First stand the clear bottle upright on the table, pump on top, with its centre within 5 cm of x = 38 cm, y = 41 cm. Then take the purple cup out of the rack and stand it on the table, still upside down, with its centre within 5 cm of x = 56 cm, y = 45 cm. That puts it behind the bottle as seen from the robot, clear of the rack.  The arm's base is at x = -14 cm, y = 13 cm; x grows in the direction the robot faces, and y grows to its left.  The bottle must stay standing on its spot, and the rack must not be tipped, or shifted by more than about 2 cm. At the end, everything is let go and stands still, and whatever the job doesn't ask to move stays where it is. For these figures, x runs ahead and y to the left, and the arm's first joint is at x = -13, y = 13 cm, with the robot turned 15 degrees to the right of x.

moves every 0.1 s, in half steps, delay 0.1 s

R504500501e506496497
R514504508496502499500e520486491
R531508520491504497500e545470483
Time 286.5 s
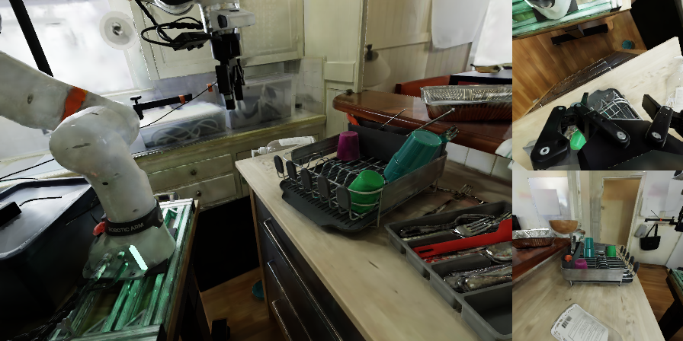C525 R487538417501600504517496598084e373468377

R555516538486504494500e578452476
R575524563482506490500e613436474
R591532593480504489500e648426481
R600546624480504486500e678422496
R601562654483502483500e700428520
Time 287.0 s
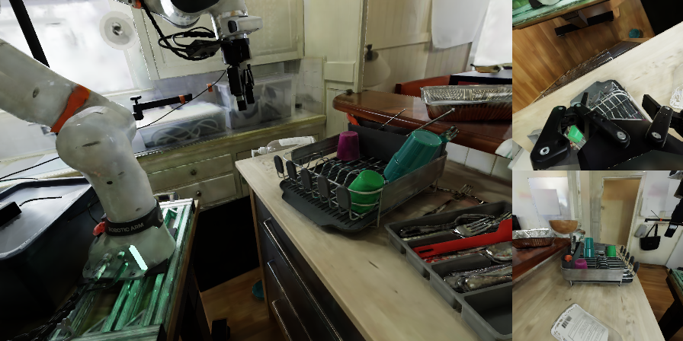C525 R497543426510599493520505598084e387462376

R594580683487498482500e712442547
R579598710491496480500e711460577
R555614729496492479500e701480603
R528628739500490480500e683500625
R499636738504486482500e658520639
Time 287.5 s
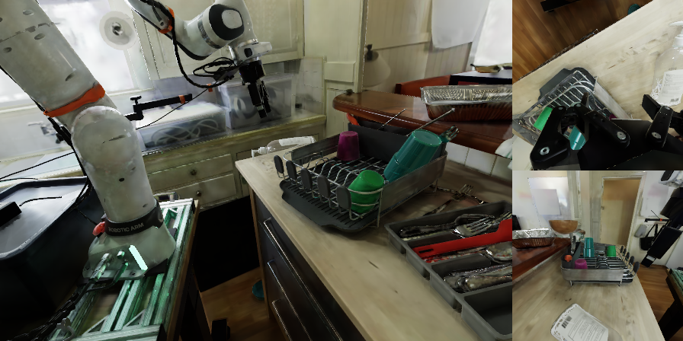C525 R507560462525596488516508598084e417455384

R476638724507486484500e631534643
R459632701510486487500e603544638
R450616673510488490500e574546624
R456594636510490493500e552542602
R474562595507494496500e532534573
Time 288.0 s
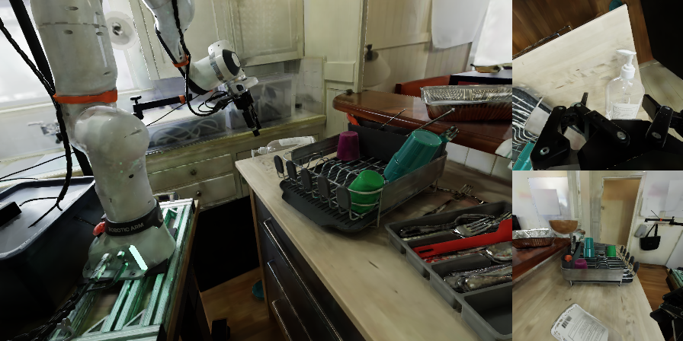C525 R496585496532595496506503600084e435459404

R496530558504496496500e519522544
R513506532504498496500
R519494521504500496500
R516492515504500496500
R511492514
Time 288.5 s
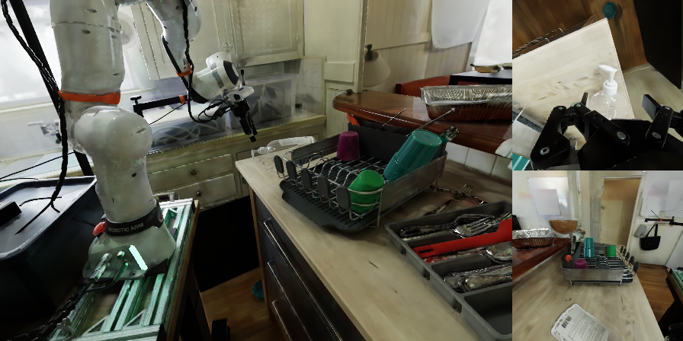C525 R495589501532595497505502600084e438462411

R509494514
R507496513
R503498508
R500502506
R500502503
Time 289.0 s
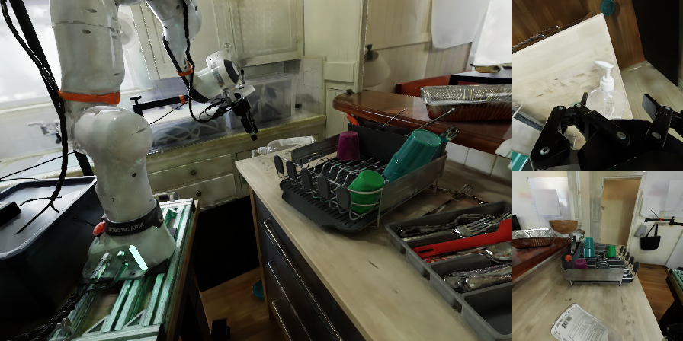C525 R496588503534594498504500600084e438462411

hold
hold
hold
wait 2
R507518493500498500473
R514534489500494500473
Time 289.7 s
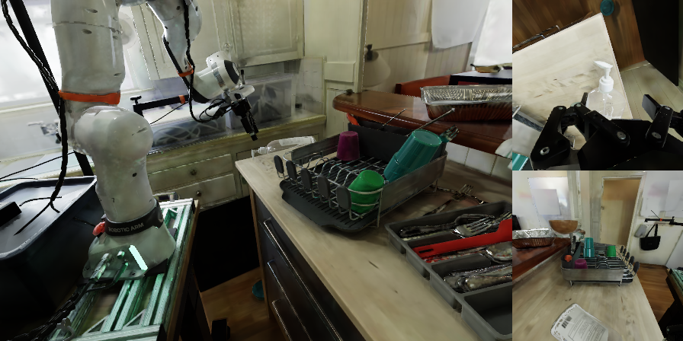C525 R496589503534594499504500600082e439463412

R521550484500492500476
R521560481499492501485
R517558483499496501493
R514552486
R511540491
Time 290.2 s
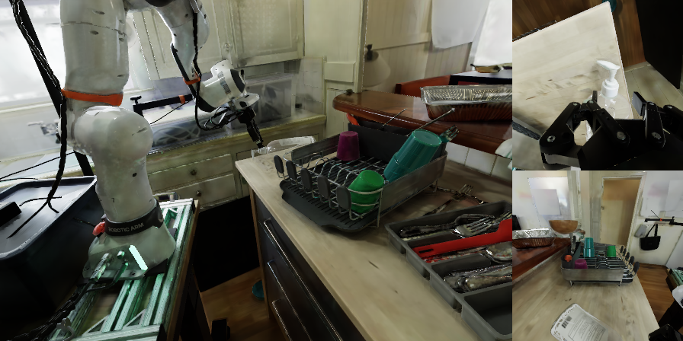C525 R500598501535594499501501600058e442465416

R511532494
R510524496
R510520499
R508516500
R508512500
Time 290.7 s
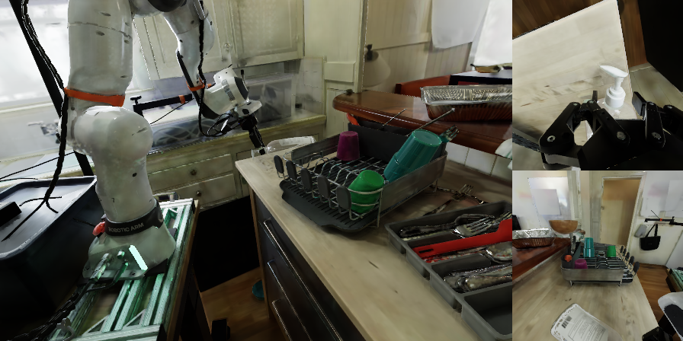C525 R501603501534594499500501600057e445467418

R508510500
R507508501
R506504500
R506502500
R506500500
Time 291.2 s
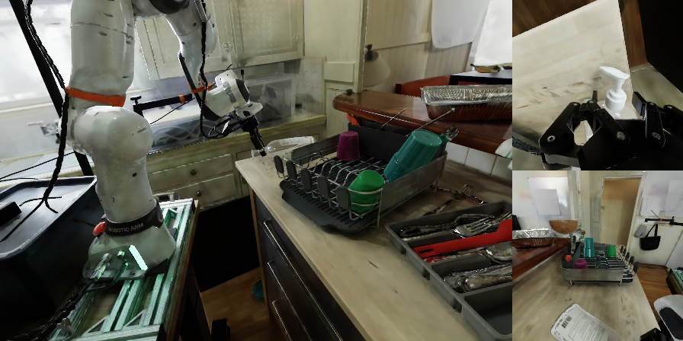C525 R502605501534594499500501600057e445468419

R504500499
hold
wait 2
R500500500501500501460
R499502501501498501460
R497500500500498500460
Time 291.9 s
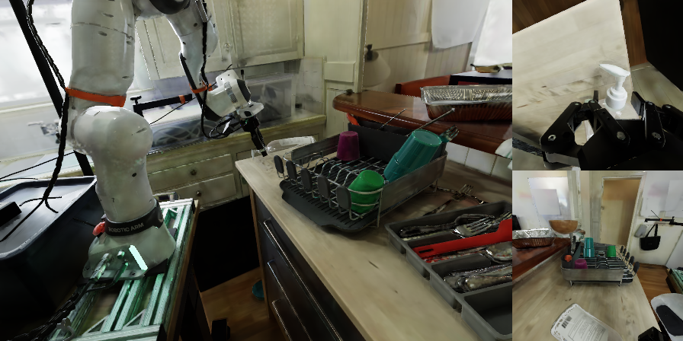C525 R503605501534594500501500600046e446468419

R496500499500498500460
R496500499500500500463
R496500499500500500470
R497500497500500500470
R497500497500500500470
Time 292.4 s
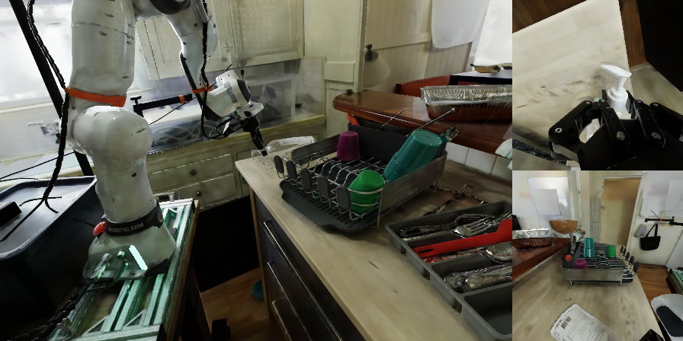C525 R503605501535594500500500600030e446468418

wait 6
R499488499
R500474500
R496438499500500506490
R493402499500500508490
R483368494497502520490
R473350490496504530490
R463344495497506545490
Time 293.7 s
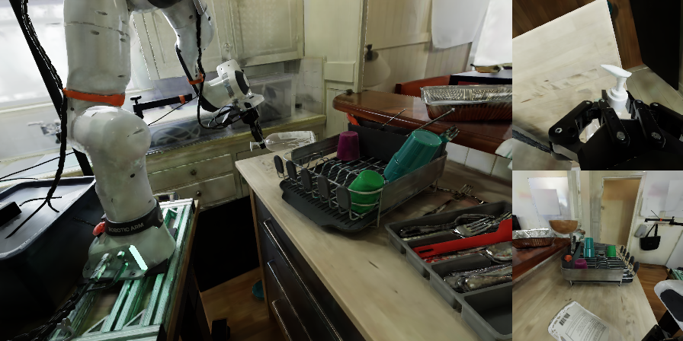C525 R501592502527596501503498600030e443464413

R459346502499508558490
R465352510502510569490
R472360517506512576490
R486374523510512581490
R496384527515514582490
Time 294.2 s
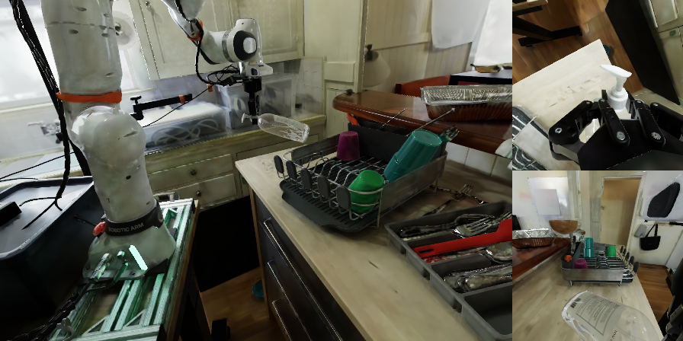C525 R496566500488599502516500599030e441461405

R510402527519514583490
R523416528522516583490
R535432521526518585490
R545440514529518582490
R552452504532518579490
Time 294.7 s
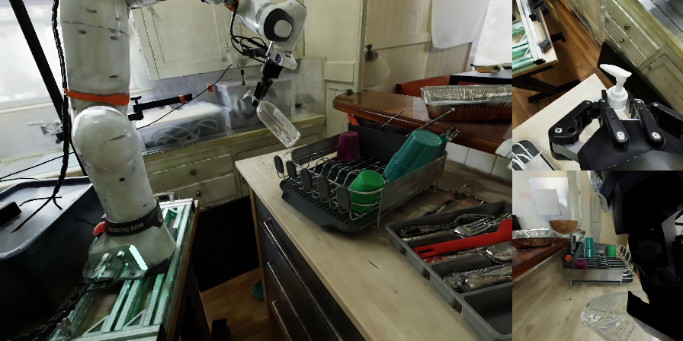C525 R500551499444581518533502594030e454466406

R555460495534518576490
R549470490536516566490
R545478486534514559490
R535482487531512548490
R527482490530508538490
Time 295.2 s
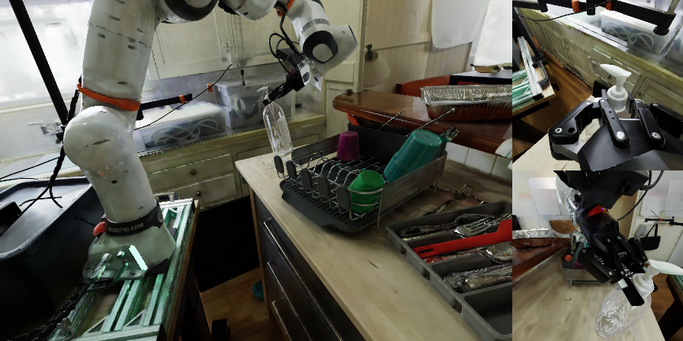C525 R510551493422548540548504588030e469475404

R518480498524504527490
R510476504521500518490
R504474510517498511490
R500476514516496507490
R499480516513496504490
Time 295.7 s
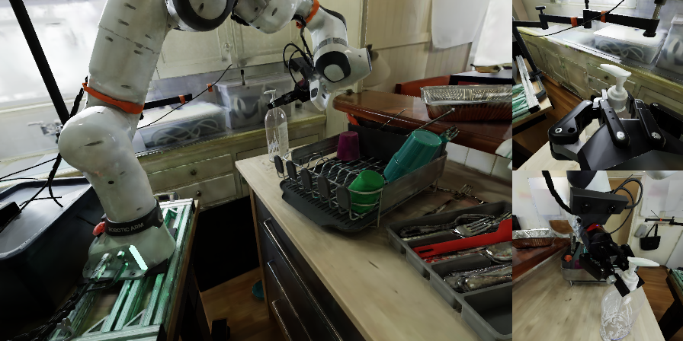C525 R512553490419537547551504586030e475479402

R500486514513496504490
R500490514513496504490
R500496514513496504490
R502496516511496503490
R502496516511496503490
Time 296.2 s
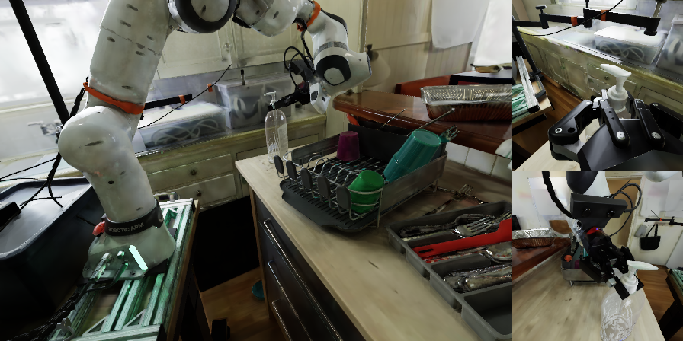C525 R512555490419536546551504586030e476480402

R502494516511496500490
R504494516511496500490
R504496516511496500490
R504498516511496500490
R504498516510498501490
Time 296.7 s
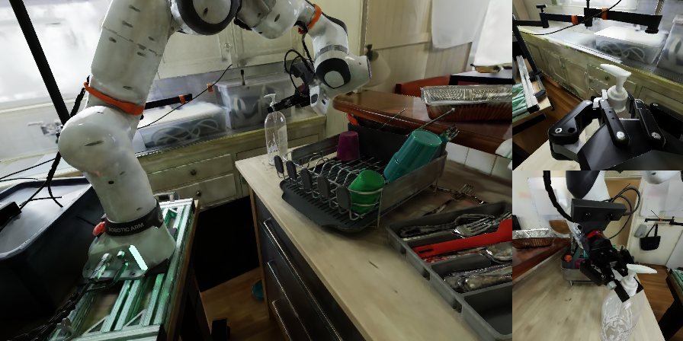C525 R512556490419535546550503586030e476481402

R504500516510498501490
R504500516510498501490
R504500516510498501490
R504500516510498501490
R504500516510498501490
R503500514508496500490
R503500511506496500490
R501498507
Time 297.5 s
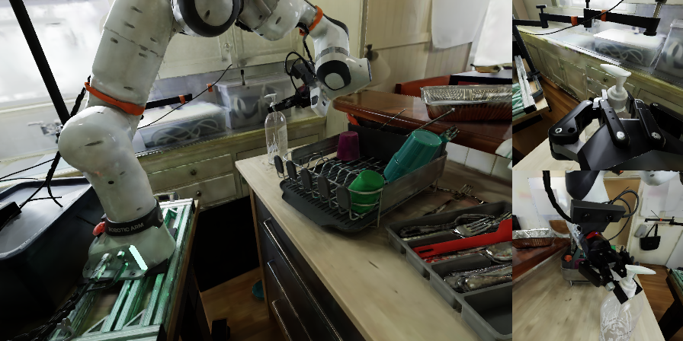C525 R512556491418533547550500587030e477482403

R500498506
hold
hold
hold
hold
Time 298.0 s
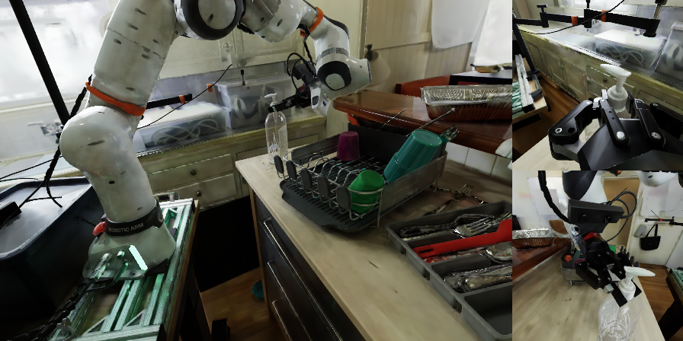C525 R512556492418533546549500587030e478483404

R500498497
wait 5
R499496499500500500540
R499496499500500500540
R499496499500500500540
R499494499500500500539
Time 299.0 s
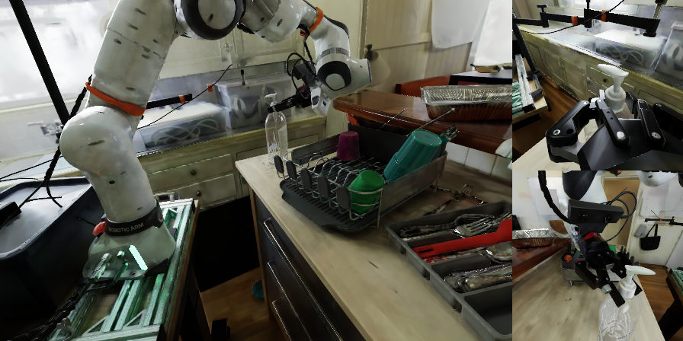C525 R512556492418533546549500587045e478483403

R511488491500500500531
R524482484500500500523
R546470470500500500515
R566462459500500500507
R586460447500492492500
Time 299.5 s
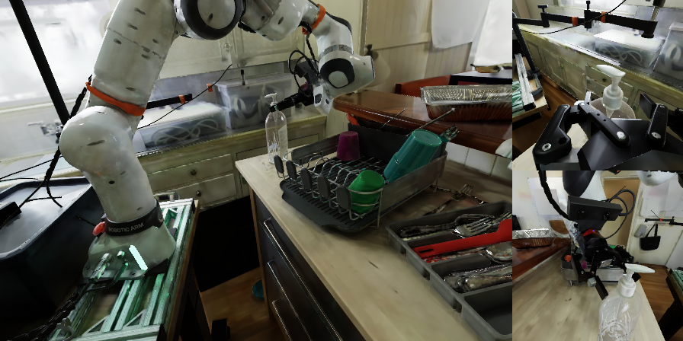C525 R516553490418533547550498587077e479484403

R599466440498484482500
R590482449497472466500
R576496460495464453500
R563508470498458445500
R555512476498454442500
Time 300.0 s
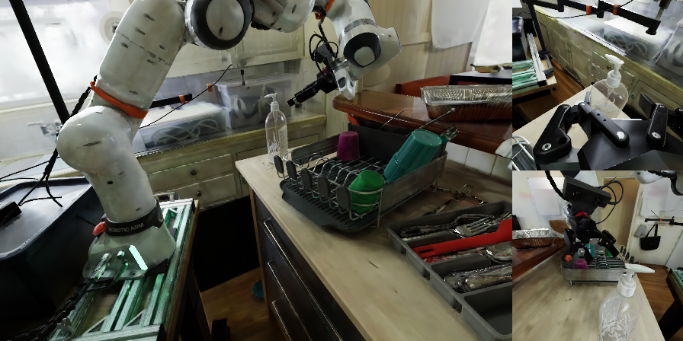C525 R531549479422551536536490593077e482488402

R552512476498452439500
R554512474498452439500
R563512470500454438500
R570512463501456436500
R582508451502456435500
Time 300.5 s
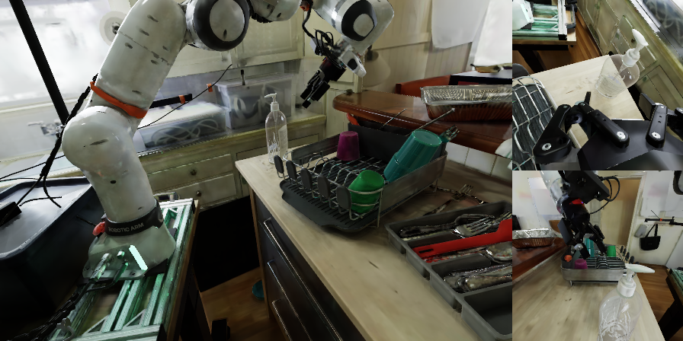C525 R540552474439578514502483599077e480487406

R587506443502456435500
R593508432501456436500
R596510423500454438500
R594512419498456439500
R591512419498456442500
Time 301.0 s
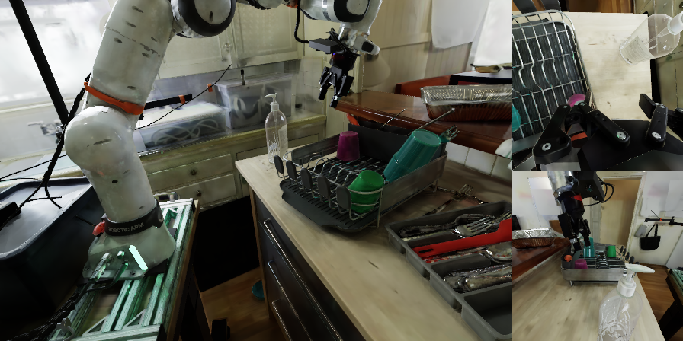C525 R561553464473596504470488595077e474480406

R577516427498460448500
R563520433498464456500
R534530452498474470500
R513538467498484482500
R497530480499490490500
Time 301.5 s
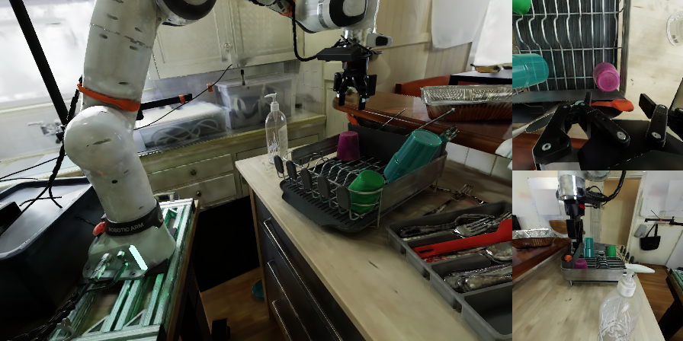C525 R575558454497600500452498588077e470475402

R493518487499492493500
R493504490500494494500
R494496492500494494500
R496494493500496494500
R496496493500496494500
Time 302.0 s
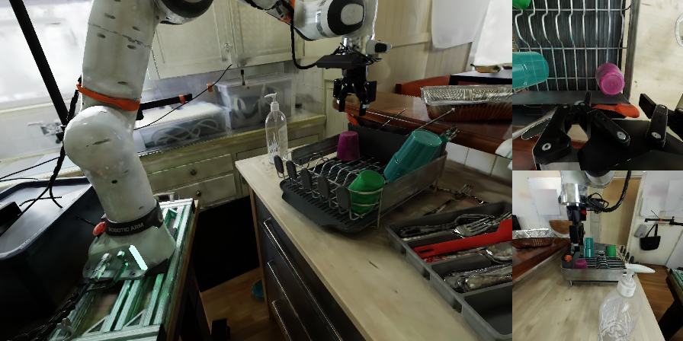C525 R574560454498600500450499587077e469473402

R494498494
R494500494
R497500497
hold
hold
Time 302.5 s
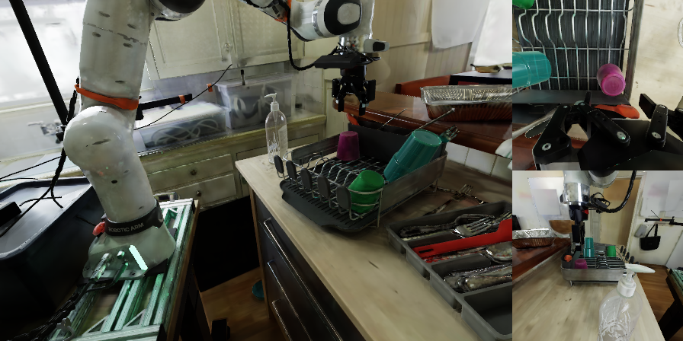C525 R573560453500600500449500586077e467472401

hold
R503500503
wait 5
R504524507
R506546511
R506570514
R504584516
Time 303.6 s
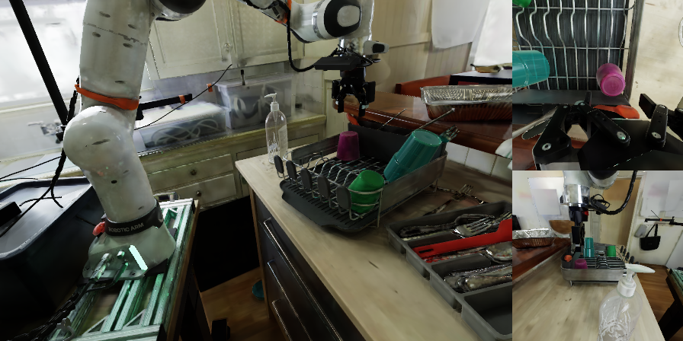C525 R574563454500600500449500586077e468473401

R503582511
R501574507
R501558504
R500546503
R500534503
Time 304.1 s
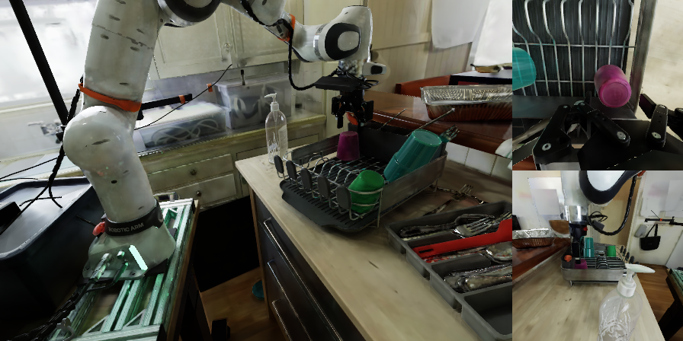C525 R574576455500600500448500586077e471476403

R500528503
R500522503
R500520503
R500518503
R499516501
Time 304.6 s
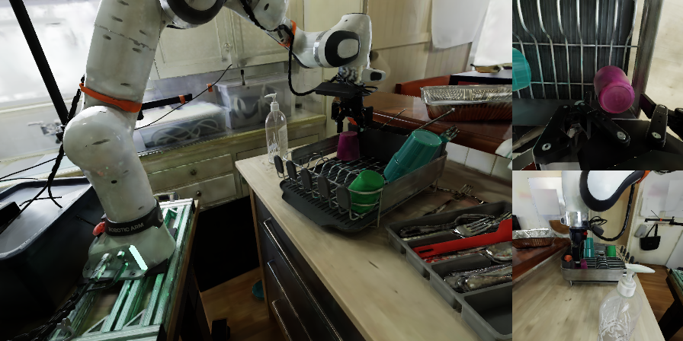C525 R574579455500600500448500585077e472477403

R499514501
R499512501
R500510503
R500508503
R501508501
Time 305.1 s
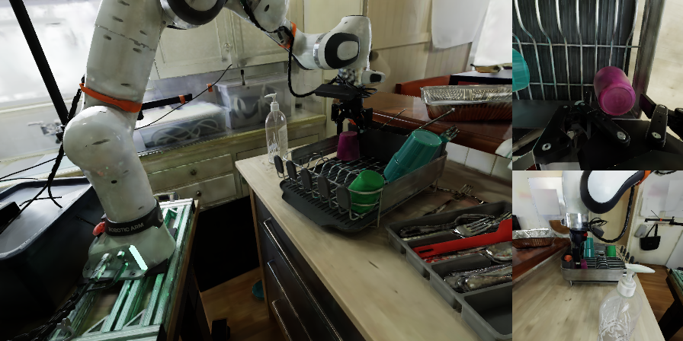C525 R574581455500600500448500586077e472477403

R500504503
R500502503
hold
hold
hold
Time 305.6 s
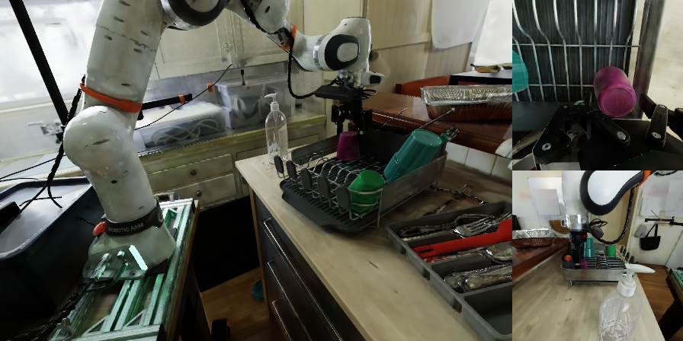C525 R574581455500600500449500586077e472477403

R500498500500500500460
R500500500500500500460
R500500500500500500460
R501500499500500500460
R501500499500500500460
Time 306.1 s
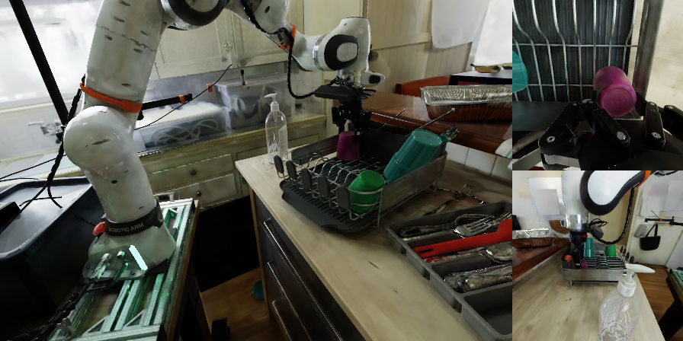C525 R574581455500600500449500586059e472477403

R501500499500500500460
R501500499500500500460
hold
R499480496
R493460493
R486426492
R479398490
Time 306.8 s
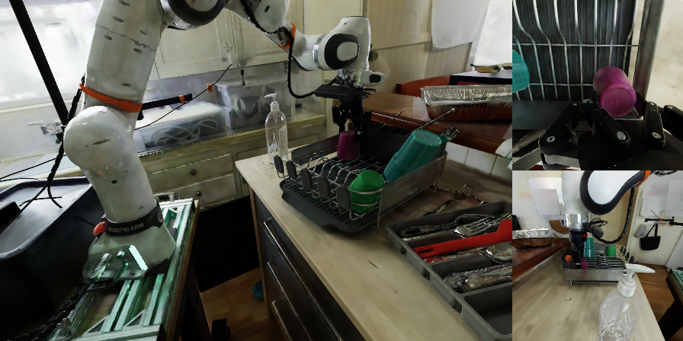C525 R575579455501600500449500586059e471476403

R465368490500498503490
R453348493499496504490
R432370534499478504490
R416398577500462506490
R406446618500446506490
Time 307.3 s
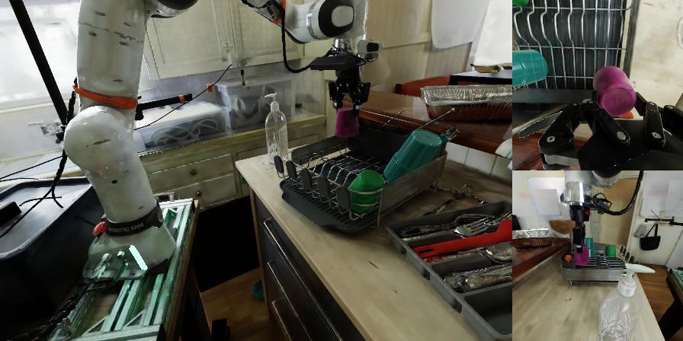C525 R569556458503600501444501583059e464470402

R407482636497438506490
R424516642497434506490
R443536640496434504490
R471560637496434504490
R494576637497436503490
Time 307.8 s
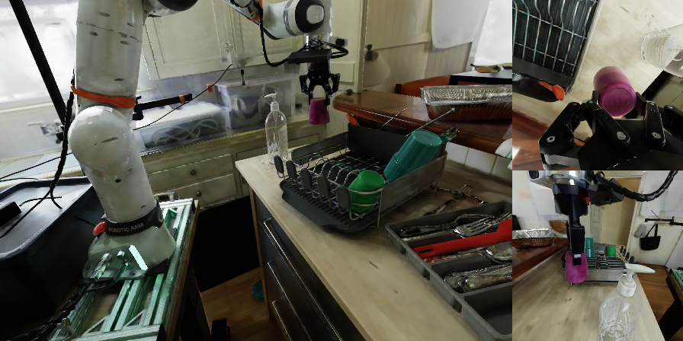C525 R553558486502600501417501556059e462472408

R509584633499440504490
R518586630500444503490
R522584617500450503490
R522580606500456503490
R520578579500466503490
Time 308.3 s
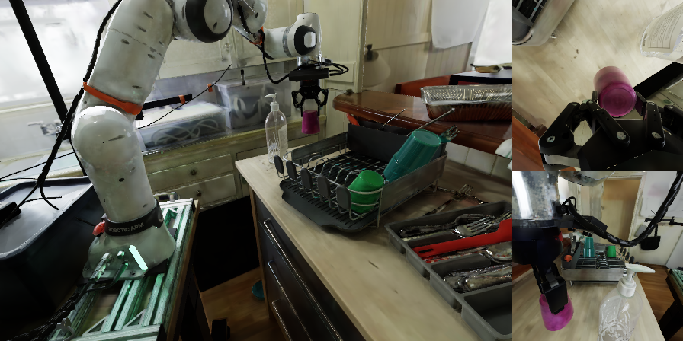C525 R551575508501600499404501527059e470485420

R519576555501476504490
R519568530501484504490
R518558515503490503490
R517544511503492500490
R516532510503494500490
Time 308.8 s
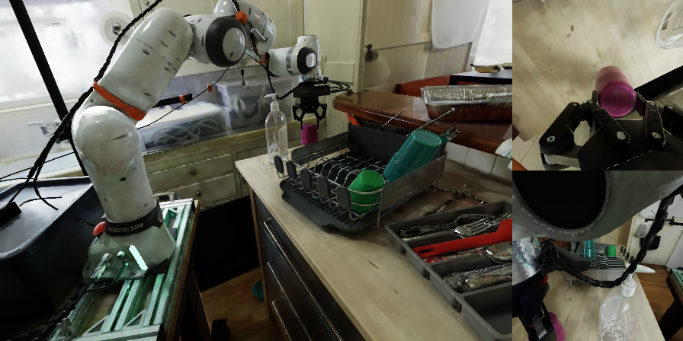C525 R552590514500600499402500519059e475496426

R513522507503494500490
R513516507503496500490
R511510508503496500490
R511506506
R511504506
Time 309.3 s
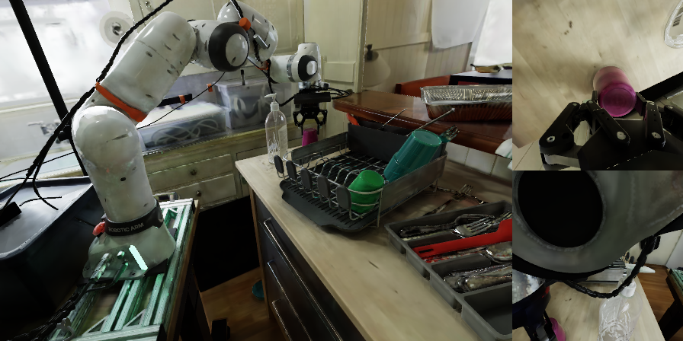C525 R553594514500600498402500518059e476499427

R511506506
R511506506
R511506506
R511506506
R511506506
R509506506
R507506504
R504506501
R503506500
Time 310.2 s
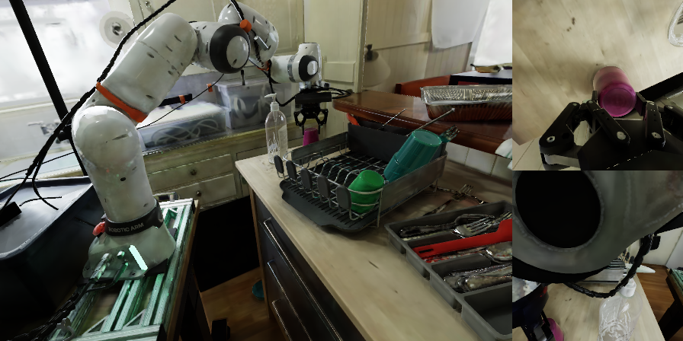C525 R554594515501600500401501517059e476500427

R501506499
R499504499
R497504497
R497504497
R497504497
R497504497
R497504497
R497504497
R497504497500500500523
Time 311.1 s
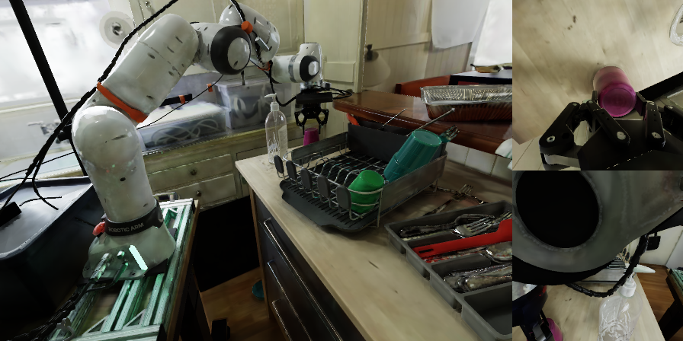C525 R554594515500600500401500517059e477500427

R497502497500500500523
R497502497500500500523
R497496497500500500517
R497470500500500500509
R497450500
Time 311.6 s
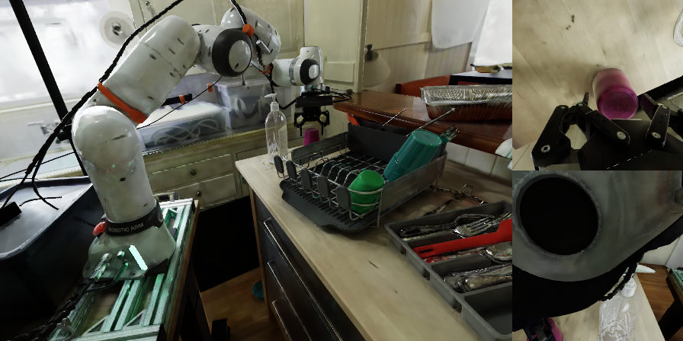C525 R554597515500600500401500516082e477501427

R497422500
R496402496
R491382492
R489370489
R487380487
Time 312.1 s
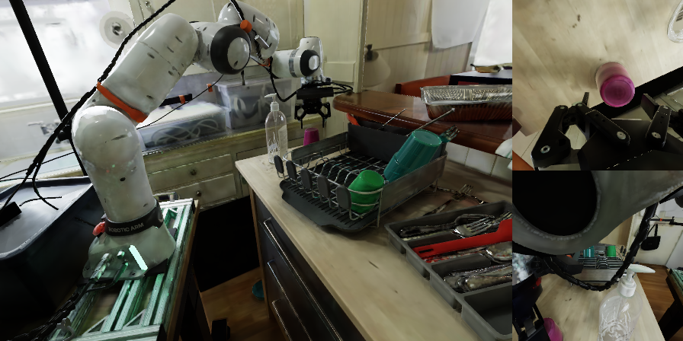C525 R556585516501600501401501517082e476499427

R484394487
R484426487
R483452489
R484468490
R484474490
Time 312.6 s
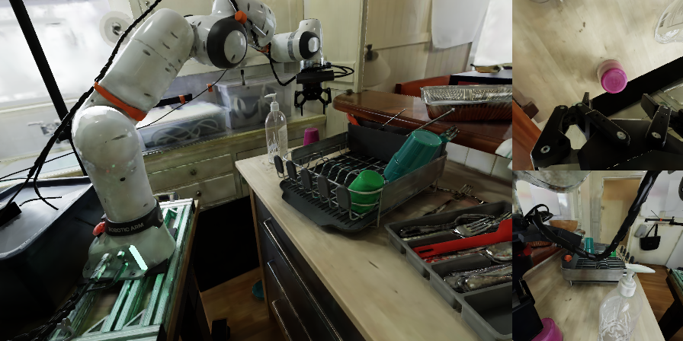C525 R556575516502600501401502517082e475496426

R483474492
R483474492
R486476494
R487480496
R491486497
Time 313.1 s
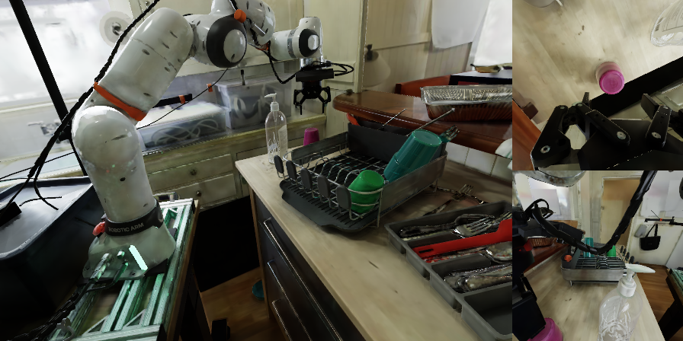C525 R555573515501600499401501516082e475496426

R494496500
R497502500
R499506499
R499506499
R500506497
R501506499
R501504499
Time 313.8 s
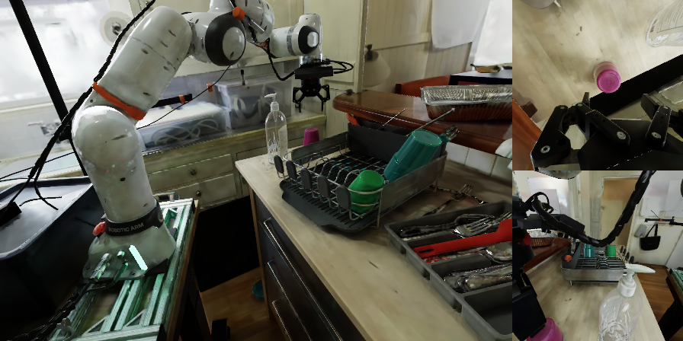C525 R554572515500600500401500516082e474495426

hold
hold
hold
hold
hold
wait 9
